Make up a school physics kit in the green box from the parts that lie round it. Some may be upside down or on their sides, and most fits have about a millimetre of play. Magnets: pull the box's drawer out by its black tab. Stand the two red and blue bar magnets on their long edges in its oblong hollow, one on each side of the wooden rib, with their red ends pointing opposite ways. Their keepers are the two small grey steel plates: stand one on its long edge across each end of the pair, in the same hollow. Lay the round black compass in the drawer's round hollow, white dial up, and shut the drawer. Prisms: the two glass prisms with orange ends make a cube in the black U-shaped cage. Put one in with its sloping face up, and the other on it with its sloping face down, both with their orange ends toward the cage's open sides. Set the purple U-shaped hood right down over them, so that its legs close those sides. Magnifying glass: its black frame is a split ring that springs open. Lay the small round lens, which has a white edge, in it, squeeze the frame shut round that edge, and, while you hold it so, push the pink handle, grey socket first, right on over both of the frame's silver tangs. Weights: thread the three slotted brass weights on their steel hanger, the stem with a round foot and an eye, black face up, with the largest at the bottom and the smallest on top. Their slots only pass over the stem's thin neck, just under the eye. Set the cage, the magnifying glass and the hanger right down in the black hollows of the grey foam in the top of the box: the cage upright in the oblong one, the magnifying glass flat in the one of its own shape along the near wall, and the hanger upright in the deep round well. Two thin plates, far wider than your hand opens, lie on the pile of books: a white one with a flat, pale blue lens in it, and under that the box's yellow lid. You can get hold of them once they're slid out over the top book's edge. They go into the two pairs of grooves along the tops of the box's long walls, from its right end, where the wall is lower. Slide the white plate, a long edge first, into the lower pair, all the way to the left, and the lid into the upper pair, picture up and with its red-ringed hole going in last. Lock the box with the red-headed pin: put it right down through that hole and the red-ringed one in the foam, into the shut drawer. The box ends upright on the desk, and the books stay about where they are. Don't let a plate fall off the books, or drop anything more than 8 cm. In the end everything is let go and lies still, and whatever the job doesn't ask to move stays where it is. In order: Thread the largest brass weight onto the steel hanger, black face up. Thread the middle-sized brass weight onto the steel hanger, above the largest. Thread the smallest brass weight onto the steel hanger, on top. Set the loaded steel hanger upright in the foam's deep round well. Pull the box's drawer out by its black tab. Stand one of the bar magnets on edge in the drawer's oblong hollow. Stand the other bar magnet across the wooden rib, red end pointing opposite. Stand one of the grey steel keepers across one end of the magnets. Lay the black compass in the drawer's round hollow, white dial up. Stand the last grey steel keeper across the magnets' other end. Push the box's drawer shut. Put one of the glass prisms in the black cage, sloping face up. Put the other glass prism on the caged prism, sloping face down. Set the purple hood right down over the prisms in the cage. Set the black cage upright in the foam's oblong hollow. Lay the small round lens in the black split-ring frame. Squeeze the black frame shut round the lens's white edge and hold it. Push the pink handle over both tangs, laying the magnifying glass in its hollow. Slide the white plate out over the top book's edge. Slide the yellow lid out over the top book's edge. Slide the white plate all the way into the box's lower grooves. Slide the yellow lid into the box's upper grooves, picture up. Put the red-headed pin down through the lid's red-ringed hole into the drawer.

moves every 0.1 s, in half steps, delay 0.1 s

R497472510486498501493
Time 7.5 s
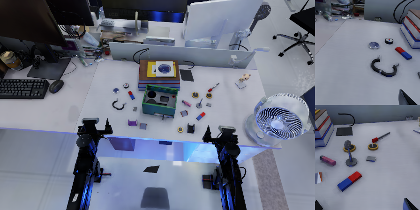C558 R586699343503523597599509494088 L433699352499523597600496502088

R493444520474498499493
R490418541470496500489
R491426553466498500492
R491450561468498500500
R491468563470500500500
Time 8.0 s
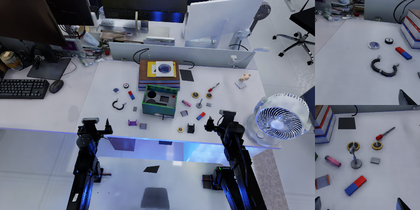C558 R584685352500546589600508496075 L433699352499523597600496502088

R493478556474500499500
R493486558478500499493
R491494565478500499493
R491500565478500499500
R491506565480500497494
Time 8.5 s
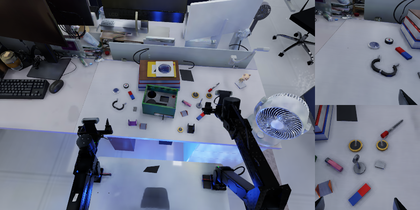C558 R582682368499564577600507496068 L433699352499523597600496502088

R491514565480500497494
R491518561480500499500
R491522559482500499500
R489528561482498499500
R489530555482498497500
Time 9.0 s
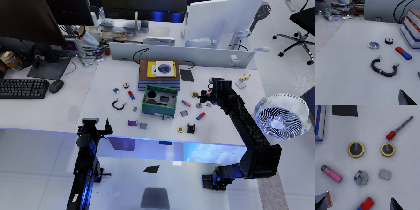C558 R579688386499577564600505496063 L433699352499523597600496502088

R489536551482498497500
R487542551484498497500
R490542547484500499500
R490546543484500497500
R490548545484500497500
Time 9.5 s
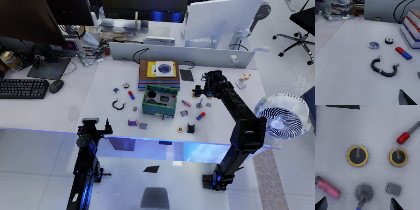C558 R576698397499585553600503497063 L433699352499523597600496502088

R490550539486498497500
R490552533486498497500
R491548528488500497500
R491542524488500499500
R495534518490500499500
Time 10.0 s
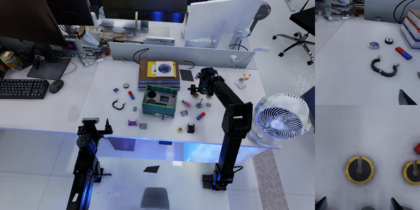C558 R574712406499590543600502498063 L433699352499523597600496502088

R497524514492500498500
R497520510494500498500
R496516508
R496512506496500498500
R496508508
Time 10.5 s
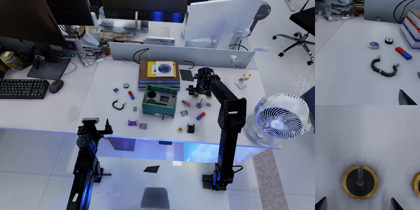C558 R573719410499593537600501498063 L433699352499523597600496502088

R496508506496500498500
R498510504
R498510504496500498500
hold
hold
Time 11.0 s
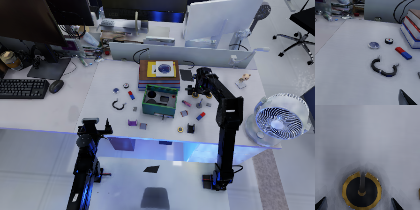C558 R572722411500594535600501499063 L433699352499523597600496502088

R500494498
R500494498
hold
hold
hold
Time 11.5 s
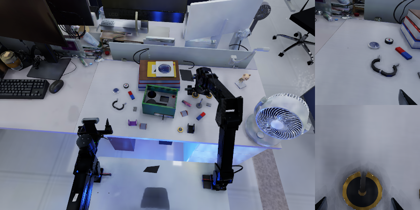C558 R572722411500594535600501499063 L433699352499523597600496502088

hold
R502508502
R504514504500504500500
R504520506
R504520504
R504520504
R504520504
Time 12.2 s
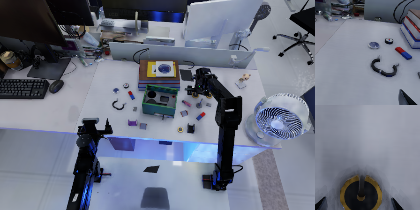C558 R572724412501594535600500497063 L433699352499523597600496502088

R502524504
R504522502
R504516502
R504510500
R502508500
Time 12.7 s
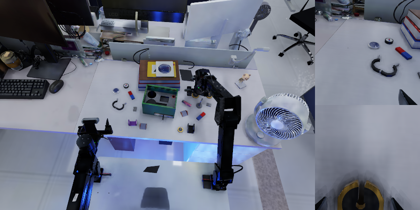C558 R572727413501594535600500497063 L433699352499523597600496502088

R502508500
R502506500500502500491
R504508500500502500491
R502506500500500500495
hold
hold
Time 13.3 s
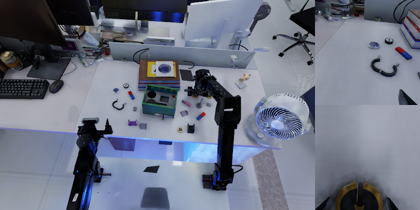C558 R573727413501594535600500497054 L433699352499523597600496502088

hold
R500502500500500500483
R500500500500500500483
R500500500500500500491
R500500500500500500492
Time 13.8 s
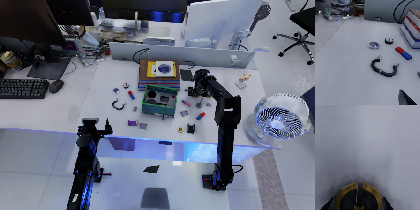C558 R573727413501594535600500497046 L433699352499523597600496502088

R500500500500500500492
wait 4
R502464494
R501428490
R503396474
R502376464
R502378452
R501386448
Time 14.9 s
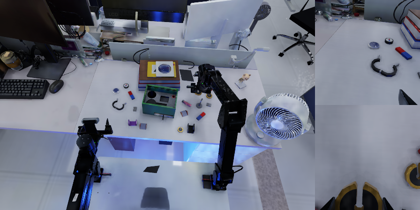C558 R574710407501594535600500496046 L433699352499523597600496502088

R503388446
R501388446500502502490
R503398434
R502414420
R500468422
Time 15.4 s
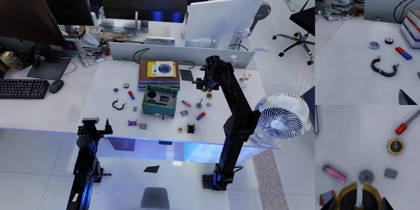C558 R575686395501594535600500495046 L433699352499523597600496502088

R498518432
R500534454500502500490
R495540480
R492548496508500500490
R490562501506498500490
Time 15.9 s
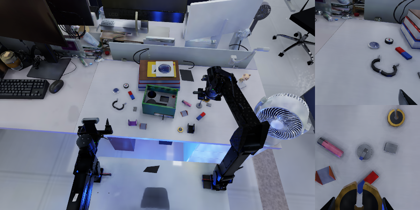C558 R575692381502595532600500495046 L433699352499523597600496502088

R494564500506500502490
R496556502508500502490
R498544504508500502490
R498532506508502500490
R499524510506502500490
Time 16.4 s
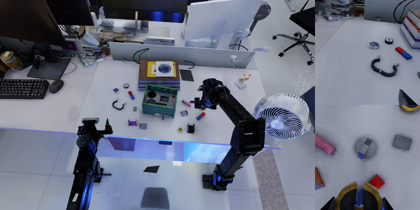C558 R574709379501595533600500495046 L433699352499523597600496502088

R499520512
R499520512
R499518510
R498512508
R500510508
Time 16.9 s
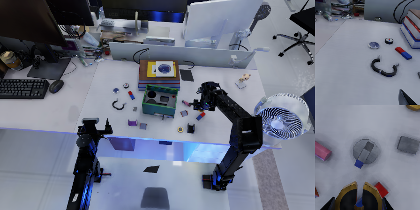C558 R574714380501594534600500495046 L433699352499523597600496502088

R500512508
R500508506
R504500506
R506496506504502500490
R506496506
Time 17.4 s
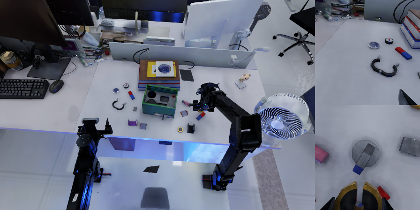C558 R575717380501594534600500495046 L433699352499523597600496502088

R502496504
R500494504
R500494504
R500494504
R500494502
R500494502
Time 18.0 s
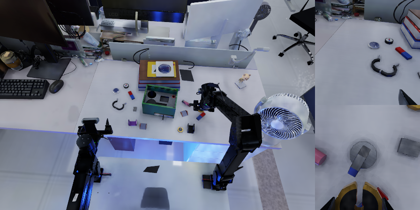C558 R575717381502594535600500494046 L433699352499523597600496502088

R500496502
hold
hold
R501498514
R503498528498500500490
R506500534
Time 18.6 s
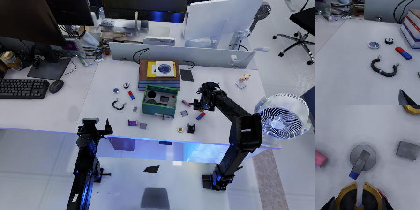C558 R575715384502593537600501494046 L433699352499523597600496502088

R505506524
R501506510
R499506510
R499506512
R501506514
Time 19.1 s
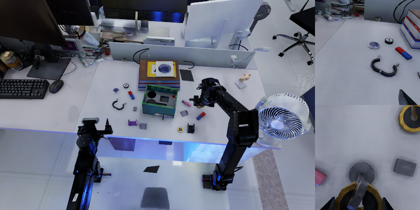C558 R576716388502593536600500493046 L433699352499523597600496502088

R501504512
R501504512
R499506512
R499506510
R498506504
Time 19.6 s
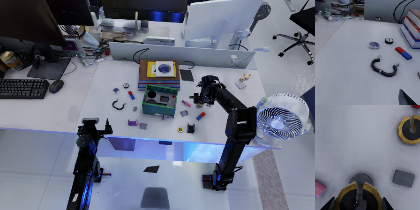C558 R576716392503593536600500493046 L433699352499523597600496502088

R498506500
R498506498
R498506498
R498504498
R498506498
R498504498
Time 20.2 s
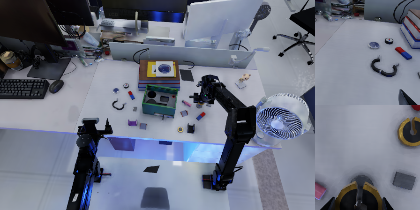C558 R576716393502594535600500493046 L433699352499523597600496502088

hold
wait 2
R500506500
R500512500
R500514500
R500516500
